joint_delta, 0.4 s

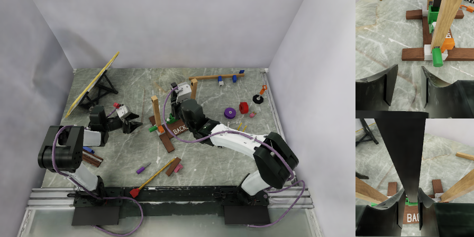R joints 47 87 52 19 20 6, 354 -13 197, 87 41 -26, 43 -91 0, 20. L joints -2 94 27 44 58 22, 336 160 89, 47 -86 -19, -88 -48 -3, 42. Camera -180 -11 963, 51 -2 -86, -1 -100 1

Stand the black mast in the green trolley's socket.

R502514488522508508480 L500500500500500500501
